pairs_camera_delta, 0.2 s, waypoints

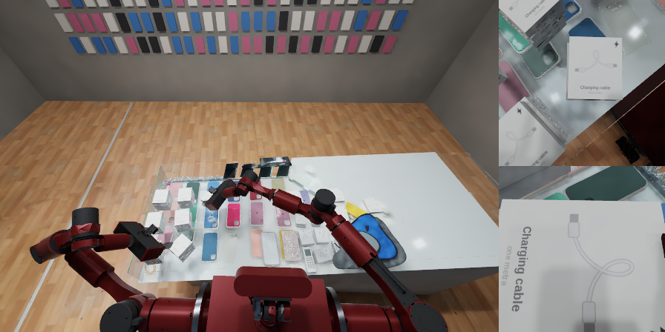R -202 160 1125, -59 20 78, 50 -67 55, 76. L -341 277 835, 32 24 92, 80 45 -40, 91. Camera 1017, -2 -65 -76

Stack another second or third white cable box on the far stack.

R: position x=+0 y=+8 z=+7 rotation rx=+0.1 ry=+0.1 rz=-0.2 grip=-15 | L: grip=+1
